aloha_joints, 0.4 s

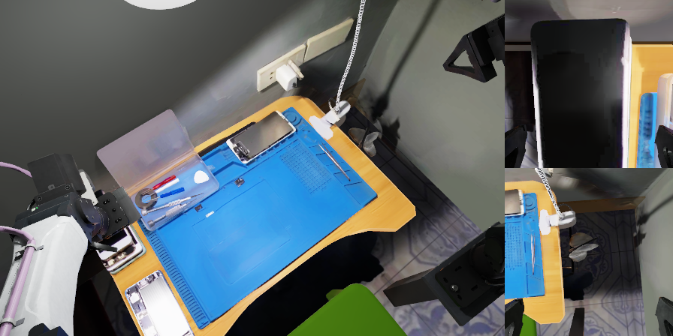R joints -13 75 91 -78 -6 -12, 280 -360 305, 48 -2 -88, 0 -100 2, 90. L joints -6 116 80 -36 -2 -9, 444 269 50, 32 0 -95, 5 -100 2, 89. Camera 130 129 707, 36 -23 -90, -53 -85 0
[-0.109, 2.023, 1.395, -0.620, -0.038, -0.158, 1.00, -0.232, 1.310, 1.586, -1.359, -0.098, -0.213, 1.00]

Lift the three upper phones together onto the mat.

[-0.099, 2.072, 1.395, -0.588, -0.042, -0.143, 1.00, -0.232, 1.310, 1.586, -1.359, -0.098, -0.213, 1.00]
